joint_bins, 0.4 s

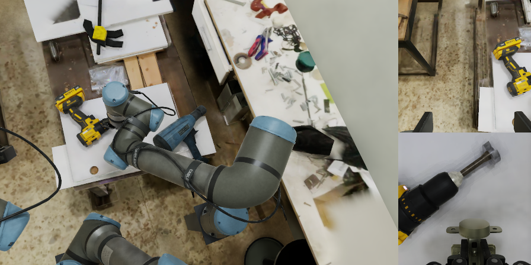R joints -45 -101 -110 -60 92 57, 459 -3 123, -1 0 -100, -22 -98 1, 15. L joints -45 -53 -109 -86 72 40, 372 336 439, 49 1 -87, 2 -100 -1, 88. Camera 79 9 1216, 24 -26 -94, -33 -93 18

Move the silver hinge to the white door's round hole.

166 126 129 131 128 150 1 128 128 128 128 128 128 255
